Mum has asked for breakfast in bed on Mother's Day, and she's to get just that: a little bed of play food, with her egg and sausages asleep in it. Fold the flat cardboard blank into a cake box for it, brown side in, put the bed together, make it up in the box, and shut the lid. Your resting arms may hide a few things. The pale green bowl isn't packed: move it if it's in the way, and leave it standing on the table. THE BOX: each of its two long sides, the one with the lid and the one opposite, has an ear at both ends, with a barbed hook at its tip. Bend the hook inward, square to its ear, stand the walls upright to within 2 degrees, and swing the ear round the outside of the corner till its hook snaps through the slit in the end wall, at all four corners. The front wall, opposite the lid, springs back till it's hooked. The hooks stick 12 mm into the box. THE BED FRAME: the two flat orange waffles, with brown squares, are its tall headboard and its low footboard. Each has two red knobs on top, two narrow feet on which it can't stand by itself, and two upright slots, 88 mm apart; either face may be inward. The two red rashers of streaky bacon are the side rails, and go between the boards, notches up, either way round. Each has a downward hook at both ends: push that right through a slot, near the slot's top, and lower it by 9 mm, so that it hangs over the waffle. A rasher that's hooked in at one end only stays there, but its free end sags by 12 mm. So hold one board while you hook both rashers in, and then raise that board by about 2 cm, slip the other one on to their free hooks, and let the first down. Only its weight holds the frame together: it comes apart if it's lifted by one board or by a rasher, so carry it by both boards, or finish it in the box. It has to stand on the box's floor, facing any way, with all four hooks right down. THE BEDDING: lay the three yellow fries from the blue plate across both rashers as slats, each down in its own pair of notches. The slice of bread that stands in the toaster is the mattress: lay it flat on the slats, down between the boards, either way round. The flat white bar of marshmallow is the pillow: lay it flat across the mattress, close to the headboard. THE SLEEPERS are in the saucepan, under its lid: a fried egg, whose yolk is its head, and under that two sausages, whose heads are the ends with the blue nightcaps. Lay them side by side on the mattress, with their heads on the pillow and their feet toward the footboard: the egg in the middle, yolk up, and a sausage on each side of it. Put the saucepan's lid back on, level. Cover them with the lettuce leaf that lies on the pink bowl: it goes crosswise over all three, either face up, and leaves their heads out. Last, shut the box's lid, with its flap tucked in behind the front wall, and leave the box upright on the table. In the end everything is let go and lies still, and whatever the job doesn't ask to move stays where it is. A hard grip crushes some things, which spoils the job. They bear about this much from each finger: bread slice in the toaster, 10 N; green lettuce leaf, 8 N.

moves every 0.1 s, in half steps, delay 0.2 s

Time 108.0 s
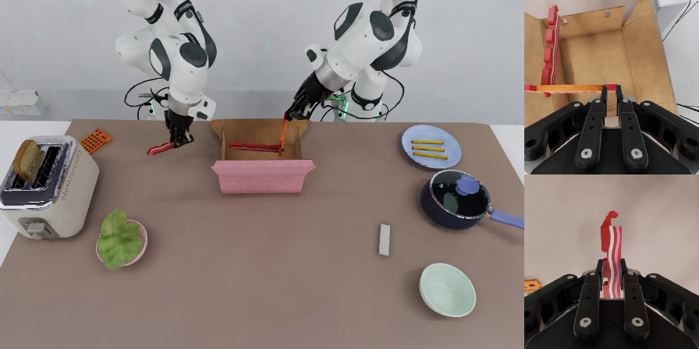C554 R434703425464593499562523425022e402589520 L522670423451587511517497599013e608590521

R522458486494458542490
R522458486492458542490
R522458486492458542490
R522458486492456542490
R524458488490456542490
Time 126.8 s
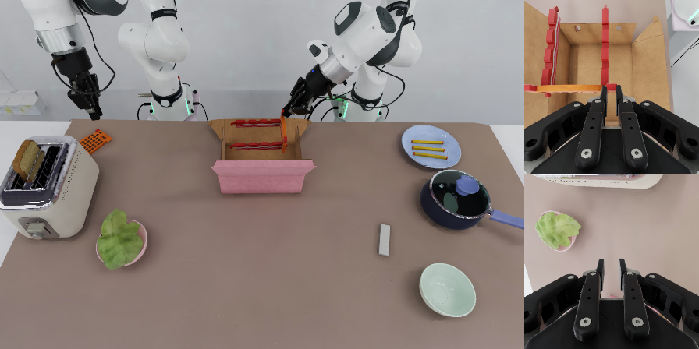C554 R391659409513594470496531595021e419595544 L520670427441581498497501600013e612592532

R450510524488516474500
R442516526488518472500
R454510522488514476500
R454514522486514474500
R452518522486514472500
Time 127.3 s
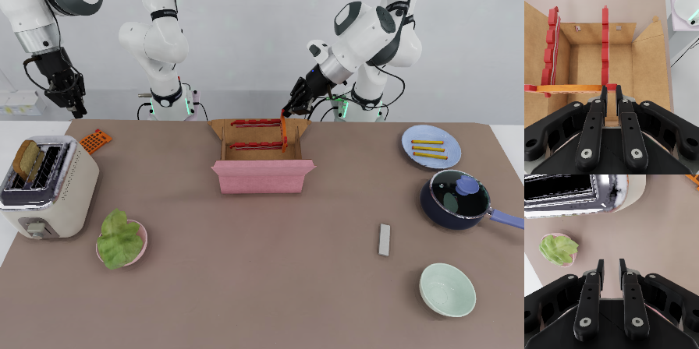C554 R378662414519592467511531594021e418595544 L520670427441581498497501600013e612592532

R444524526486516468500
R456520518488514474500
R454522518490514472500
R454524518490514470500
R446530522490516466500
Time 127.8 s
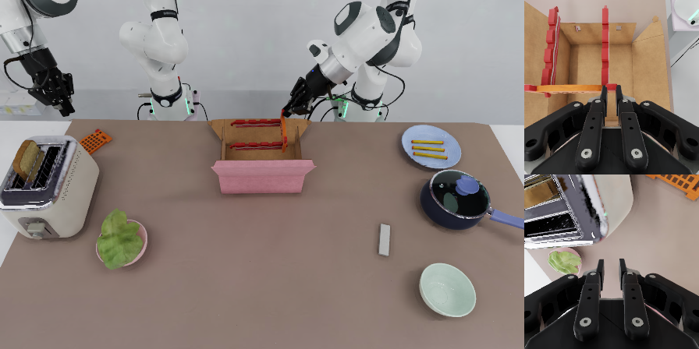C554 R365668421527588462527531591021e415595543 L520670427441581498497501600013e612592532

R460520514490510472500
R458524516490510470500
R456524516490512468500
R450526518490512464500
R438530520490514462500
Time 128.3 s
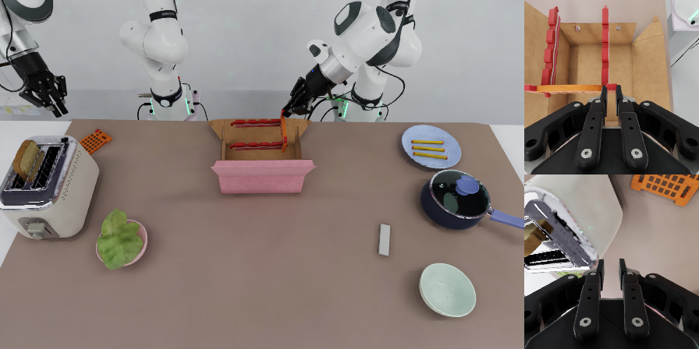C554 R356675427537583459541526588021e411593539 L520670427441581498497501600013e612592532

R432532520492514462500
R434532516492514464500
R436538514494514462500
R438546512496512458500
R446540506498510464500
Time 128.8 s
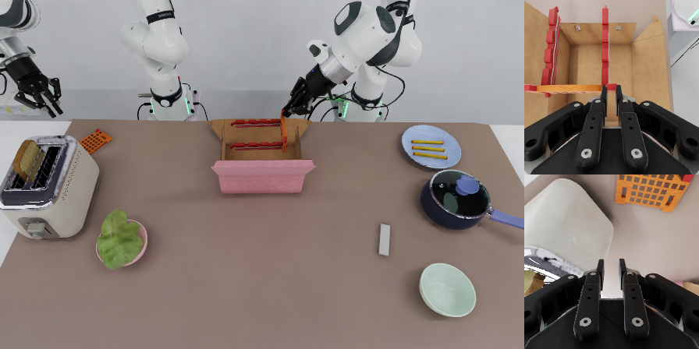C554 R346683434549574454553516583021e404591531 L520670427441581498497501600013e611592532

R442546504498510464500
R440550504500510462500
R446542502498508468500
R452558496496506474500
R460568488492504478500
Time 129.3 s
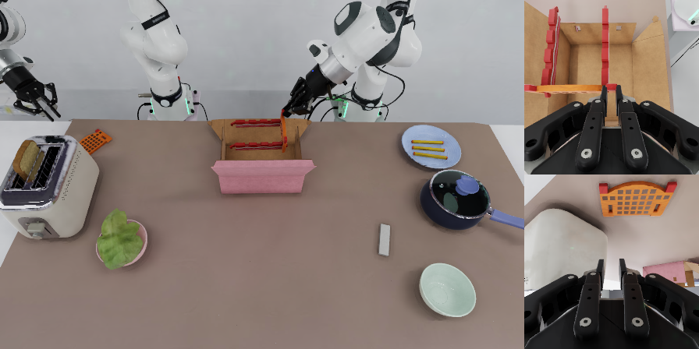C554 R338693441564561453561497579021e390591511 L520670427441581498497501600013e611592532

R470562484490502482500
R482556478488500492500
R492546472484498500500
R500532466484498504500
R502518466482500506500
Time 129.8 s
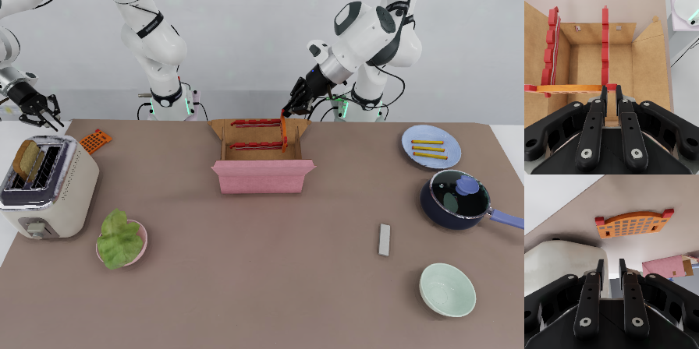C554 R335707442570554454560490579021e379596494 L520670427441581498497501600013e611592532

R500512468484502506500
R498512470484502506500
R496514472486504508500
R498516474486504508500
R498516474486504508500
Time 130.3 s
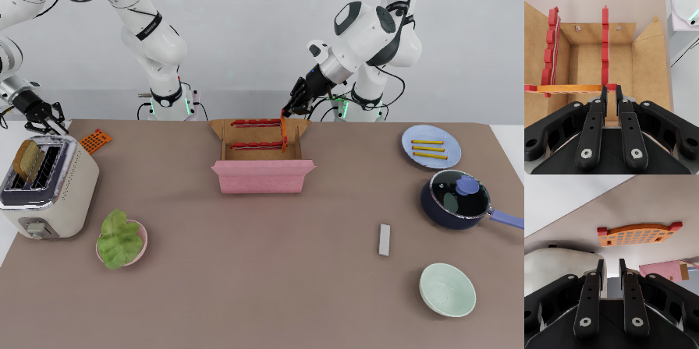C554 R337711439572552455557493582021e377598489 L520670427441581498497501600013e611592532

R500516474486504506500
R498512476486506506500
R496508478488506506500
R494504480488506506500
R492500480488508506500
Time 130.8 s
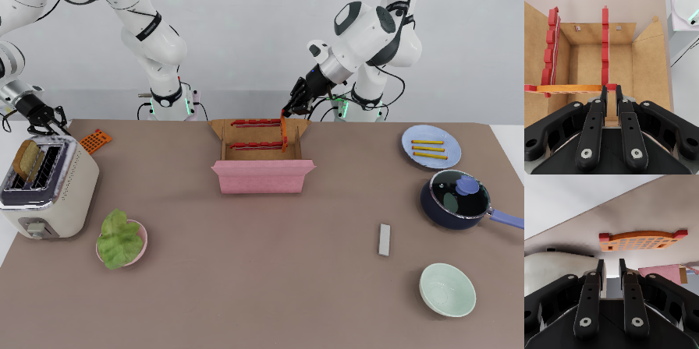C554 R338714438572552455556495583021e377599488 L520670427441581498497501600013e611592532

R492498480488508506500
R492498480490508504500
R496498486492506504500
R498498490494504502500
R500496494
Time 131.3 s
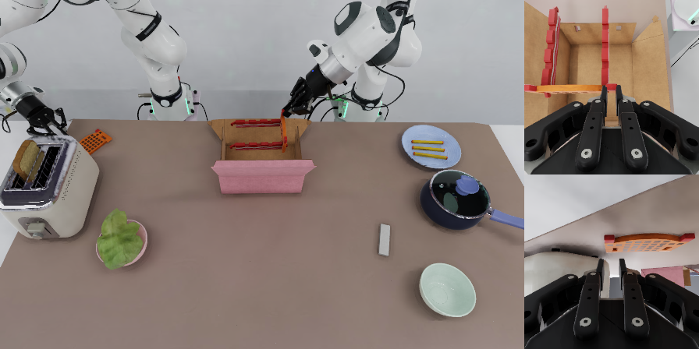C554 R337714437570552451558498582021e377599488 L520671427441581498498501600013e611592532

R500496498
R500496500
R500496500
R508518494
R514540490
R516548490
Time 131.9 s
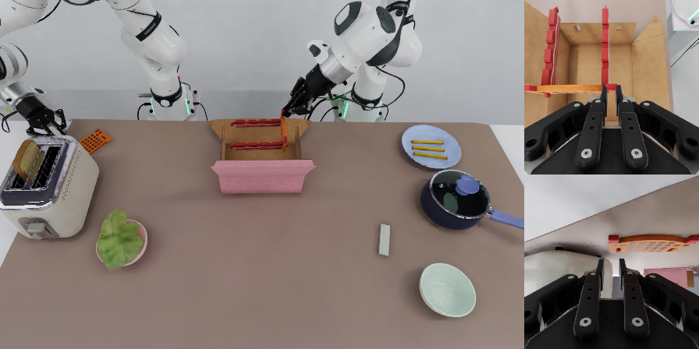C554 R337715436569551450559500581021e376599487 L520671427441581498498501600013e611592532

R516550490
R508540494
R502528496
R498518498
R496512498
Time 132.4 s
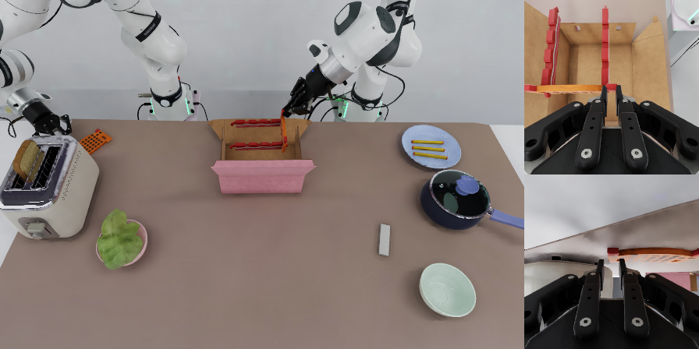C554 R340720434569551449559501580021e376600486 L520671427441581498498501600013e611592532

R496510498
R496510498
R496510498
R494508498
R496506498502498500479
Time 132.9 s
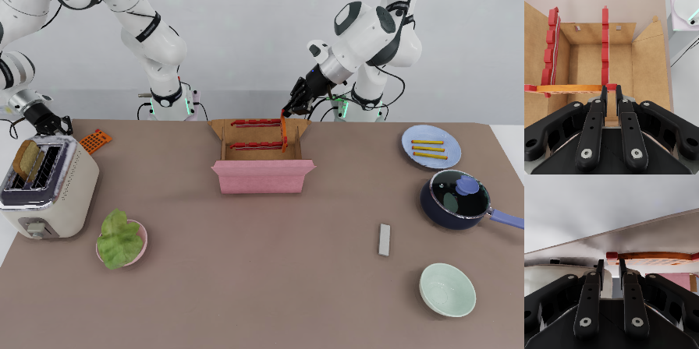C554 R340721434569551449559500580021e375601485 L520671427441581498498501600013e611592532

R498504500502498500479
R498500500500498500479
R498498500500498500486
R500498502500500500486
R500498502500500500486
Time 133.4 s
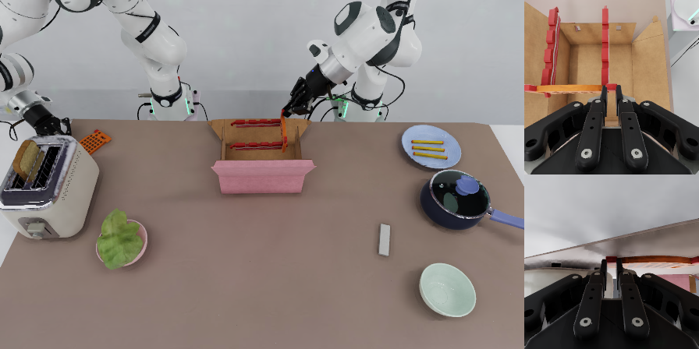C554 R340722434569552450559500581014e375602484 L520671427441581498498501600013e611592532

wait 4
R500478502
R500458502
R500438504
R504420504
R508426508
R512440510
R516456512
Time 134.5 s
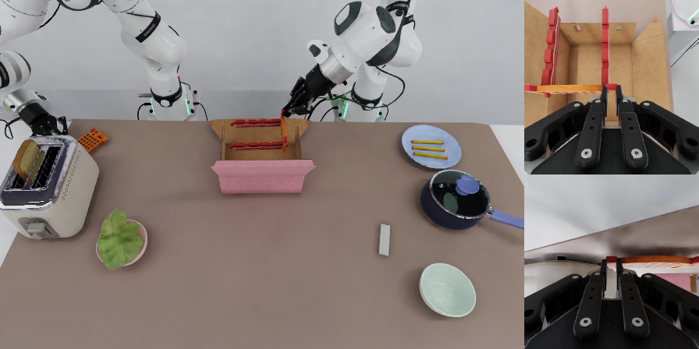C554 R338717433569552449559502581013e376601485 L520671427441581498498501600013e611592532

R518470514
R518478512
R516484508
R514490504
R508496500
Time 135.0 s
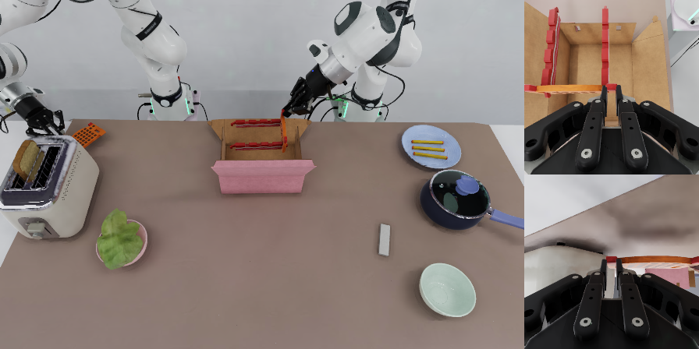C554 R339712434569552450558500581013e378598489 L520671427441581498498501600013e611592532

hold
R498504498
R496506498
R494506498
R494506500
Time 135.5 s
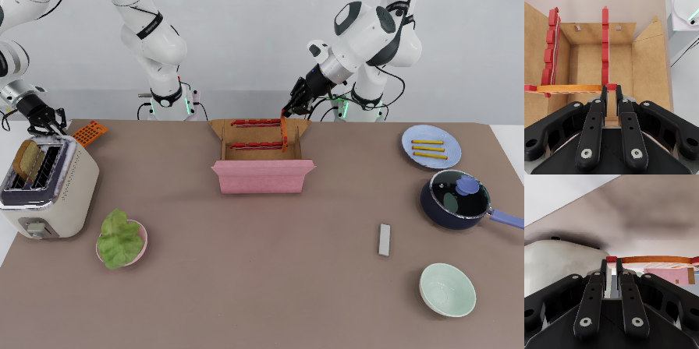C554 R340711434570551450558500581013e379597491 L520671427441581498498501600013e611592532

R494506500
R496504500
R498504500
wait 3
R512484498490488504490
R524468496480476510490
R540452494470466514490
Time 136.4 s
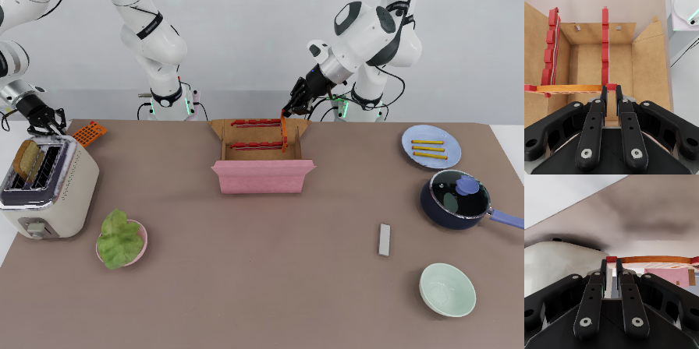C554 R340711434569552450558500581013e380597491 L520671427441581498498501600013e611592532

R550438490464460516490
R560432490460458516490
R566432490458458516490
R574438492458458516490
R580442496458458514490
